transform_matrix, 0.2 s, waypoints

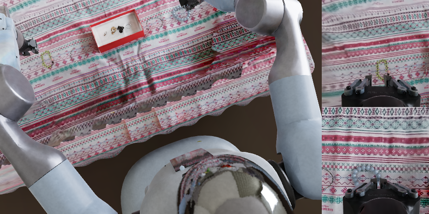R 630 -248 35, 10 1 -100, 0 -100 -1, 8. L 635 344 126, 11 -1 -99, -14 -99 -1, 27. Camera 125 58 1307, 14 -5 -99, -36 -93 0
right matrix: 0.995 0.000 0.095 0.630 -0.001 -1.000 0.006 -0.248 0.095 -0.006 -0.995 0.035; gripper: 0.008
left matrix: 0.985 -0.139 0.106 0.635 -0.139 -0.990 -0.010 0.344 0.107 -0.005 -0.994 0.126; gripper: 0.027

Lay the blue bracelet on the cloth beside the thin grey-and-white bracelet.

right matrix: 0.995 0.001 0.095 0.631 0.000 -1.000 0.006 -0.248 0.095 -0.006 -0.995 0.033; gripper: 0.023
left matrix: 0.985 -0.138 0.107 0.635 -0.138 -0.990 -0.010 0.344 0.107 -0.005 -0.994 0.126; gripper: 0.028
